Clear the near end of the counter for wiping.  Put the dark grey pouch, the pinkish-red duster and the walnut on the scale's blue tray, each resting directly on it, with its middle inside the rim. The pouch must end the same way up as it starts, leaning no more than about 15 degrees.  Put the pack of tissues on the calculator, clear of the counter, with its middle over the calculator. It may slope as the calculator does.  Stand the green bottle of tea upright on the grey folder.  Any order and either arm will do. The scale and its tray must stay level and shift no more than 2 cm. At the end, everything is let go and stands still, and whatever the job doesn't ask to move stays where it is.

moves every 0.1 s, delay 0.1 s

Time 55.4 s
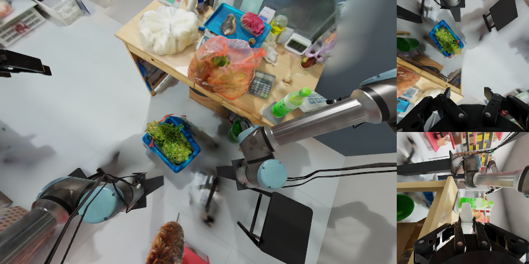C574 R669637334402521507479402499030 L395577312493588547401499487088

R413484567514512496490
R408492569514512496490
R411499566514511496490
R415504563513511496490
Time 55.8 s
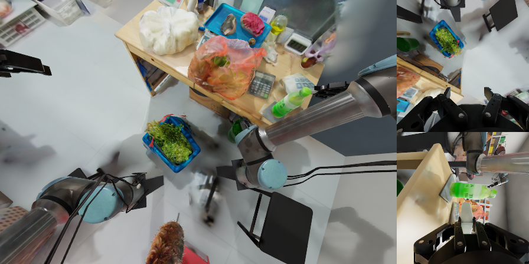C574 R649631349404523518475404490030 L395577312493588547401499487088

R430514551510509497490
R444522540508507498490
R459531528505504499490
R470538519503502500490
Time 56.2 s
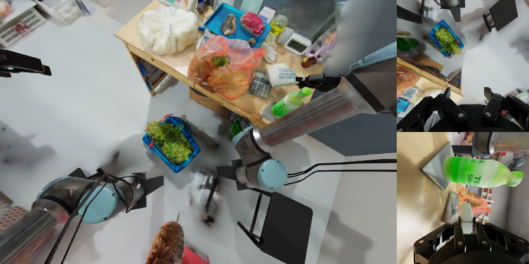C574 R631634362407523528472406483030 L395577312493588547401499487088

R479540512
R485542508
R490533505
R494523503
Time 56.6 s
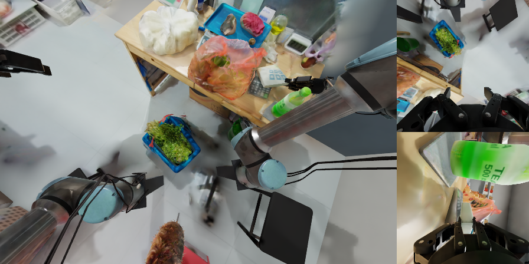C574 R625643366407523529471406482030 L395577312493588547401499487088

R496515502500500500530
R498510501499500500529
R499506501499500500529
R499504500499500500529
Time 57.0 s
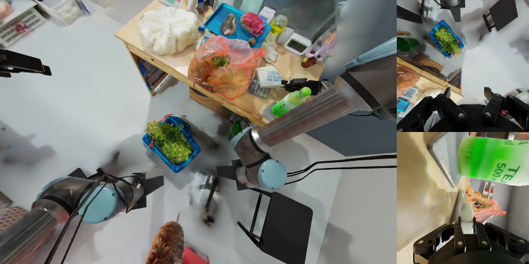C574 R624647367407523529471406482032 L395577312493588547401499487088

R499503500500500500527
R500502500500500501511
hold
hold
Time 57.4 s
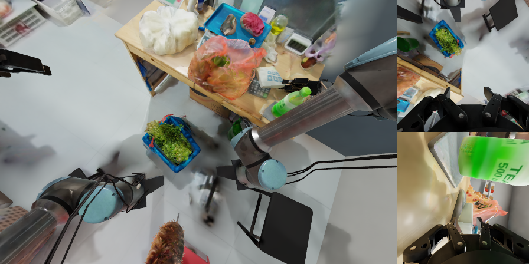C574 R624648367407523529471406482059 L395577312493588547401499487088

hold
hold
hold
hold
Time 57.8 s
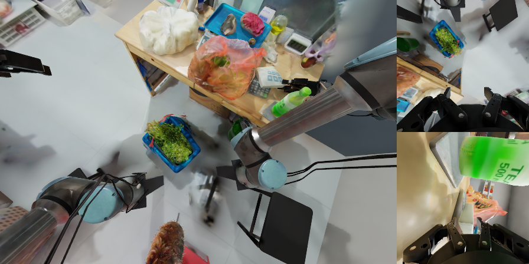C574 R624648367407522529472406482059 L395577312493588547401499487088

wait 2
R511497496
R523494492
R535489487
R544485484
R547470484
R548456484
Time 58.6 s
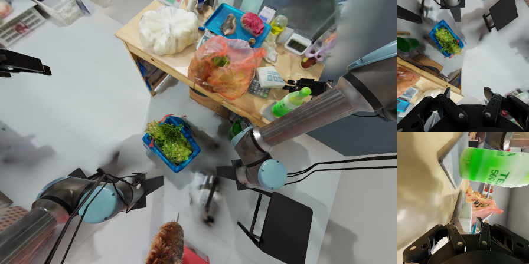C574 R631645364407522529472406482059 L395577312493588547401499487088

R543449485
R538446487
R527459490
R517471493
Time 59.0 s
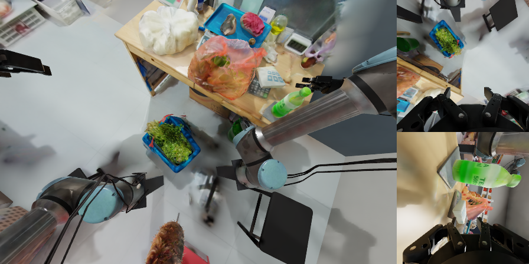C574 R642635361407522529472406482059 L395577312493588547401499487088

R509483496
R504491497
R502495498
R501497499
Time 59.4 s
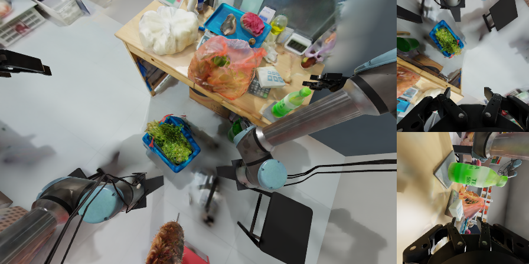C574 R645629360407522529472406482059 L395577312493588547401499487088

hold
hold
hold
hold
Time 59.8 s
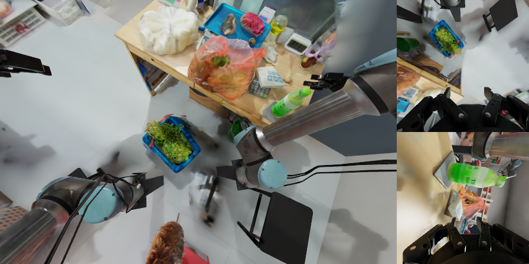C574 R645629360407522529472406482059 L395577312493588547401499487088

hold
hold
hold
hold
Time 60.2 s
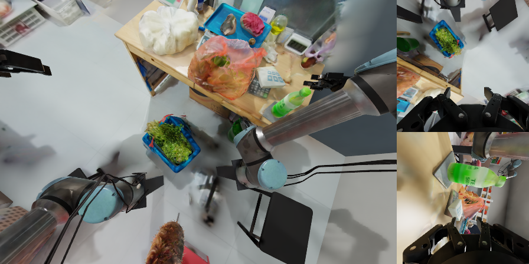C574 R645629360407522529472406482059 L395577312493588547401499487088

hold
hold
hold
hold
